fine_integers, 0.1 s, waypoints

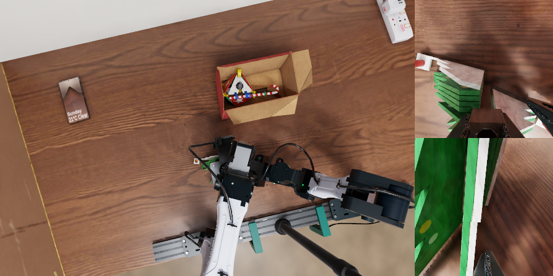R 216 106 39, 41 76 -50, 90 -43 9, 0. L 232 159 127, 28 2 -96, -5 -100 -3, 18. Camera 209 220 1043, 12 -3 -99, -23 -97 0
21593,10554,3906,-19735,-13186,-12125,0,23243,15887,12693,-30859,777,-4478,1795

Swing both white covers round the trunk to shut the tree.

20155,11250,3413,-19056,-15261,-12608,0,24668,15760,14270,-28955,-7403,-5240,0
